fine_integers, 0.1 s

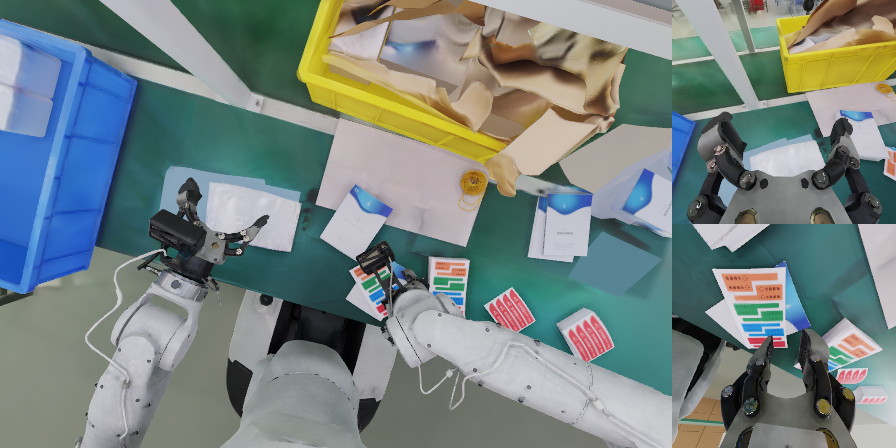R 244 -118 47, 0 0 -100, 73 -68 0, 35. L 349 237 207, 94 -16 -29, -17 -98 -1, 120. Camera 408 65 782, -10 -1 -100, 28 -96 -1
24410,-11817,4710,28781,12582,-61,3545,34880,23740,20735,24347,-2253,18168,12020

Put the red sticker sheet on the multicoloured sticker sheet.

24604,-14658,6728,28705,12688,72,3616,34880,23740,20735,24347,-2253,18168,12020
